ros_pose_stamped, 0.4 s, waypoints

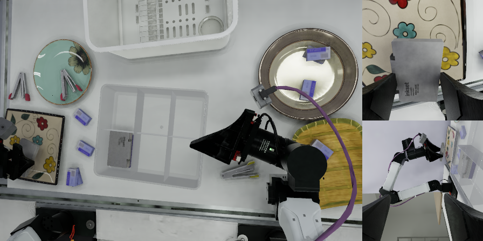R 268 -133 190, 36 93 0, -1 1 -100, 79. L 200 400 75, 27 -11 -96, -37 -93 0, 60. Camera 298 -197 707, 2 20 -98, 1 -98 -20
right_pose: {position: {x: 0.2679, y: -0.1334, z: 0.1896}, orientation: {x: -0.694, y: 0.137, z: -0.126, w: 0.696}}
right_gripper: {position: 0.0787}
left_pose: {position: {x: 0.2004, y: 0.3996, z: 0.0746}, orientation: {x: 0.971, y: -0.187, z: 0.145, w: 0.029}}
left_gripper: {position: 0.0603}

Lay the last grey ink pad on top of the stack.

right_pose: {position: {x: 0.2677, y: -0.1333, z: 0.1895}, orientation: {x: -0.694, y: 0.136, z: -0.126, w: 0.696}}
right_gripper: {position: 0.0790}
left_pose: {position: {x: 0.2120, y: 0.2290, z: 0.1202}, orientation: {x: 0.981, y: -0.097, z: 0.167, w: 0.020}}
left_gripper: {position: 0.0470}
